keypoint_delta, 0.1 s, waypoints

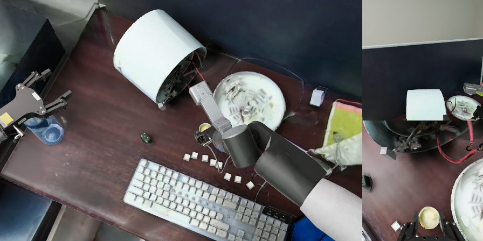R 68 1021 352, -22 88 42, 89 0 46, 35. L -266 763 364, 71 12 70, 70 1 -71, 65. Camera 1089, 0 94 35, 100 0 0

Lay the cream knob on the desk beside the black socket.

R465508496526499513464499482 L500500500503499496497499502
